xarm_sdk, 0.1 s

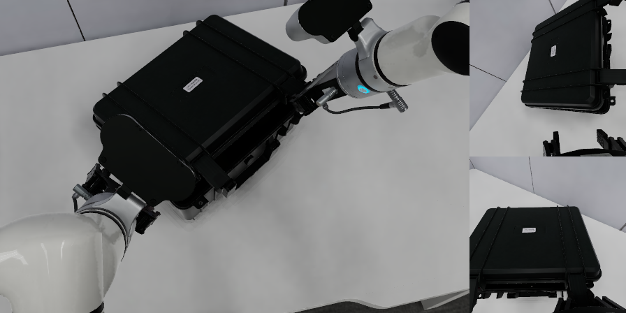R 462 -131 197, 40 25 -88, 56 -83 2, 23. L 360 129 205, 54 -3 -84, -65 -64 -40, 60. Camera 106 38 824, 41 -8 -91, -19 -98 0
right.set_servo_cartesian([462.0, -130.8, 196.9, 179.0, -27.8, 34.2])
right.set_gripper_position(312)
left.set_servo_cartesian([360.4, 129.2, 205.4, -154.7, -21.6, -55.4])
left.set_gripper_position(835)

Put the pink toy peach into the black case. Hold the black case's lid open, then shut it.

right.set_servo_cartesian([457.2, -132.7, 182.2, 179.2, -29.0, 34.0])
right.set_gripper_position(154)
left.set_servo_cartesian([360.5, 129.1, 205.4, -154.6, -21.6, -55.4])
left.set_gripper_position(850)
